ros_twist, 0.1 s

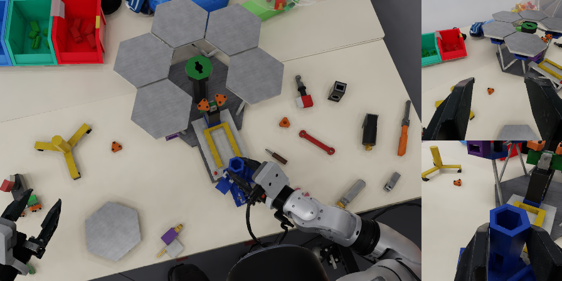R 278 -27 109, 75 60 -26, 63 -78 1, 29. L 254 301 266, 82 -51 -26, -52 -85 1, 46. Camera 83 70 929, 30 -7 -95, -22 -98 0

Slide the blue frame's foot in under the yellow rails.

right_twist: {linear: {x: 0.000, y: 0.000, z: 0.000}, angular: {x: 0.00, y: 0.00, z: 0.00}}
right_gripper: {position: 0.000}
left_twist: {linear: {x: 0.000, y: 0.000, z: 0.000}, angular: {x: 0.00, y: 0.00, z: 0.00}}
left_gripper: {position: 0.045}
